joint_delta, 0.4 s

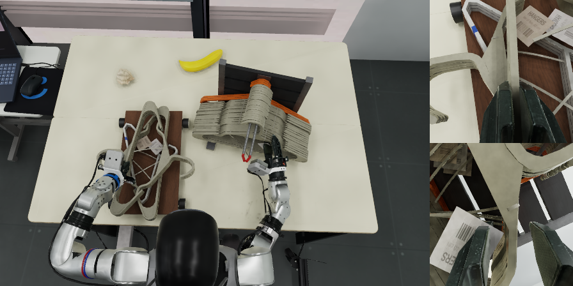R joints -21 -5 -38 15 -63 -40 9, 380 -219 171, 97 15 17, -9 -44 89, 33. L joints -13 70 -10 -14 -76 42 9, 316 241 115, 73 -15 -66, -20 -98 1, 6. Camera -11 -45 1102, 38 0 -93, 1 -100 0

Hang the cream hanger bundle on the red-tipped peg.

R610540496375563443541501 L459541534511438554465494
